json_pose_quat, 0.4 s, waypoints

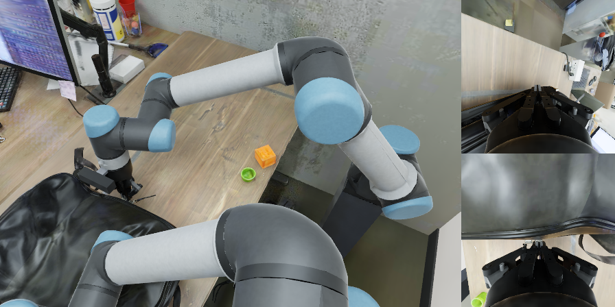R 628 195 120, -1 10 -99, 100 -1 -1, 1. L 616 568 153, 49 9 -87, 85 14 50, 1. Camera 162 474 923, 27 -54 -80, -89 -45 1
{"right": {"position": [0.628, 0.195, 0.120], "rotation": [0.041, -0.710, -0.703, -0.033], "gripper": 0.001}, "left": {"position": [0.616, 0.568, 0.153], "rotation": [0.164, 0.623, 0.738, 0.199], "gripper": 0.001}}

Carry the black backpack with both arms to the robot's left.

{"right": {"position": [0.627, 0.201, 0.037], "rotation": [0.044, -0.706, -0.706, -0.039], "gripper": 0.000}, "left": {"position": [0.616, 0.563, 0.064], "rotation": [0.168, 0.625, 0.737, 0.195], "gripper": 0.000}}
